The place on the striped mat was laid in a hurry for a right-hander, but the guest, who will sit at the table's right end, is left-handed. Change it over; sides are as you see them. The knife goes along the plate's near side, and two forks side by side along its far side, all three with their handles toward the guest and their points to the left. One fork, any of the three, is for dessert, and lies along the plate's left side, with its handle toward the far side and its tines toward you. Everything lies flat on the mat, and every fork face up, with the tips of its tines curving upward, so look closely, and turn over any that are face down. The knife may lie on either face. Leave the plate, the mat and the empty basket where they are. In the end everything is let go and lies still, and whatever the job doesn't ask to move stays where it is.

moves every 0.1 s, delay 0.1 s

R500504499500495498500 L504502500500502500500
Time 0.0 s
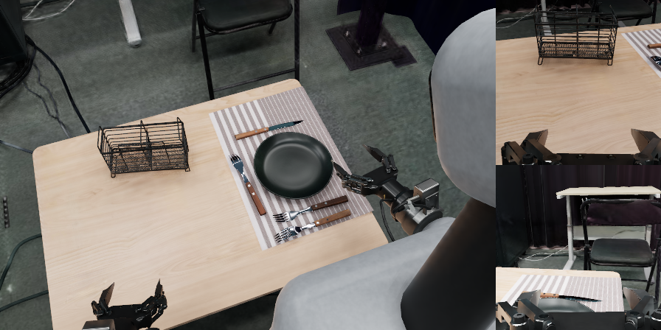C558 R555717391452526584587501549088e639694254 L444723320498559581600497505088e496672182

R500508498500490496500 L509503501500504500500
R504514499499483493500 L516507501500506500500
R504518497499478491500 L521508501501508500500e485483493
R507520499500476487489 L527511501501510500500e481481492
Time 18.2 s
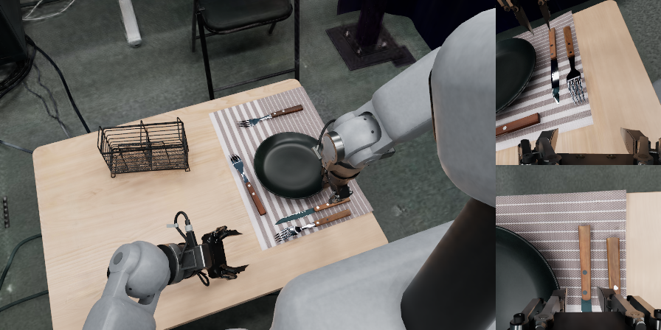C558 R547745383495599512535513407032e607603377 L498746349559572536513535407064e438687229

L507502531508523521489
L508502530508522522485
L509502528507521522490
L510502528508520523489
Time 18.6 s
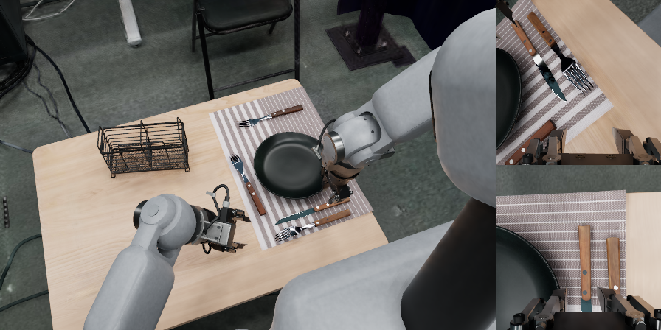C558 R547745383495599512535513407032e607603377 L500748360543586527471541414046e436692251

L509502528508520524493e497495554
L510503525507519523494e496491553
L506503524508517524500
L508504522508515523500
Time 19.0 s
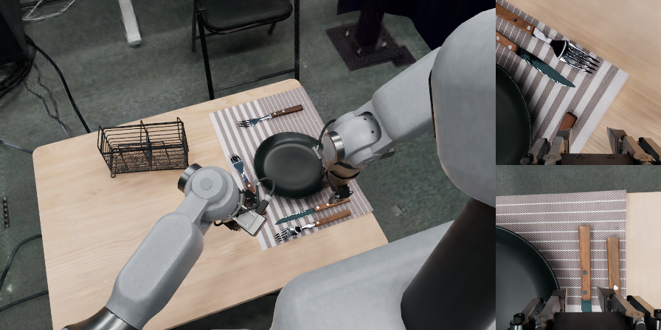C558 R547745383495599512535513407032e607603377 L501749371518594529437533430037e436691272

L510504521507515522500e508493543
L509505520507514522500e507490543
L506505520508512523500
L507506517507510520500
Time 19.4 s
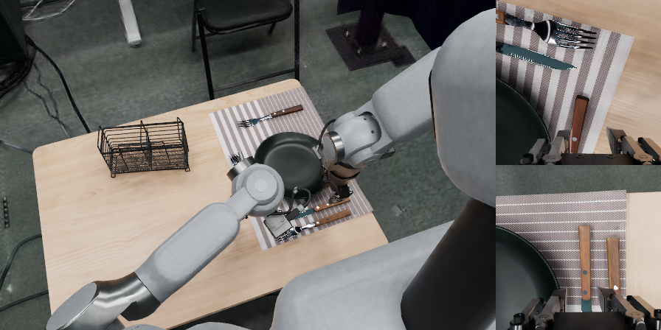C558 R547745383495599512535513407032e607603377 L503750380493592538417515447036e439689288

L508506515506509518500e513494531
L504505511504507514500e508491526
L504504509503505510500
L501503505502502505500
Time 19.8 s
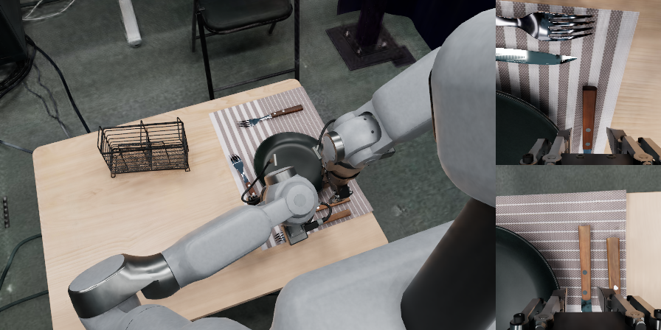C558 R547745383495599512535513407032e607603377 L505752386477585547410499457036e444688298

L503502501
hold
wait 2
L500504500
L499509499
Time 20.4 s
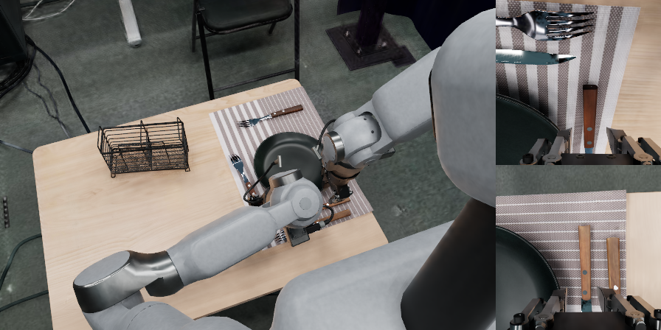C558 R547745383495599512535513407032e607603377 L505753386475584548409497458036e445688299

L498515497
L498519496e497497501
L498516497e497495503
L497511499
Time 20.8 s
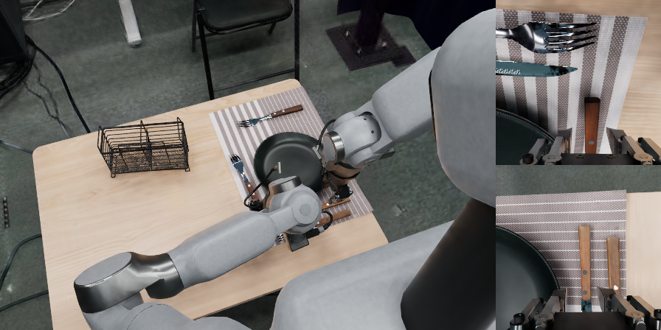C558 R547745383495599512535513407032e607603377 L506758386476584548409498458036e445688299

L498505500500500500464
L498503500500500500464
L498502499499500500475
L498502499499500500486e498496503
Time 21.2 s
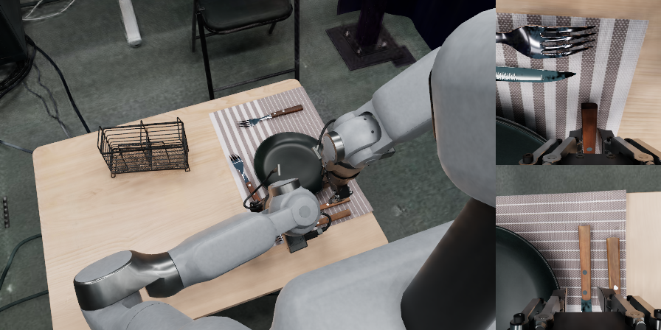C558 R547745383495599512535513407032e607603377 L506760386476584548409498459015e445687300

L498502499499500500486e498496503
L498502499500500501486
L499493498
L499486498
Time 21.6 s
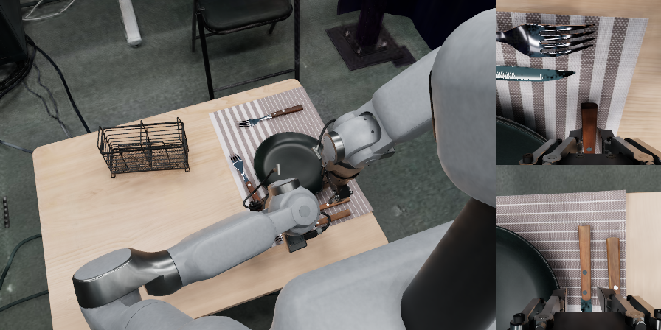C558 R547745383495599512535513407032e607603377 L505760386475584548409497458015e444686300

L502472501
L502462504e491480513
L503473504e493483511
L501487504
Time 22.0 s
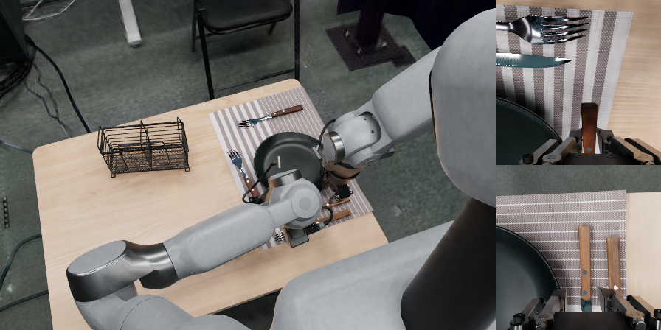C558 R547745383495599512535513407032e607603377 L505751385475585547409496458015e443683302

hold
L501498501
L502498501
L502498501
L502498501
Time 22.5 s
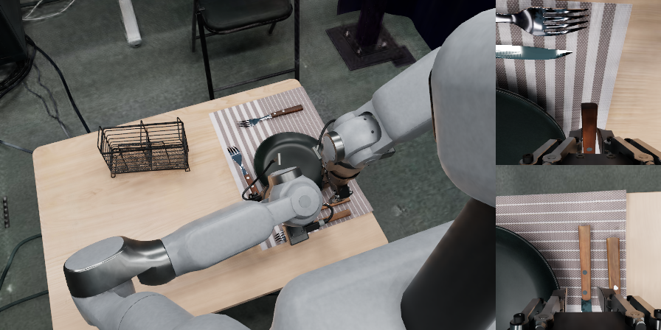C558 R547745383495599512535513407032e607603377 L505750386475584548409496458015e442682303

L502498500
hold
hold
hold
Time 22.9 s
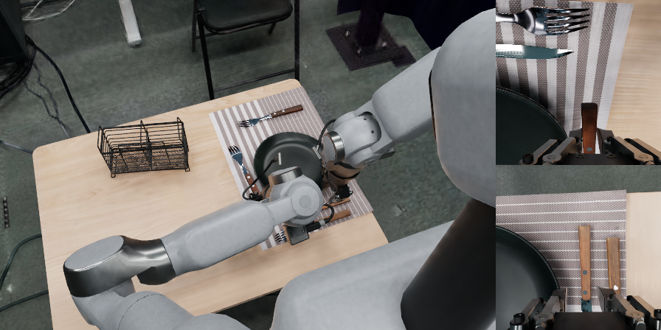C558 R547745383495599512535513407032e607603377 L505749386475584548409497459015e441681303

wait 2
R497496502496502502500 L500490501501500496490
R493493505492505504500 L499479502503500492490
R489486515489509507500e504485494 L495473507508500484490
R484482517485511509500e505487494 L496475507511500478490e463482459
R483477524483512510500 L492479504511498477490e464485449
